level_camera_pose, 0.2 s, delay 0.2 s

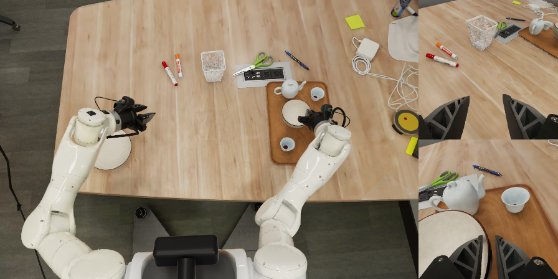R 390 1174 558, -6 64 76, 98 18 -7, 11. L -220 1073 516, 58 63 51, 73 -13 -68, 40. Camera 1266, 0 93 36, 100 0 0
R598793390494564576598518493011 L445768379558563551573487432040

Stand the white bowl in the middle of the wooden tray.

R607796390499564576598517487000 L445768379558563551573488433040
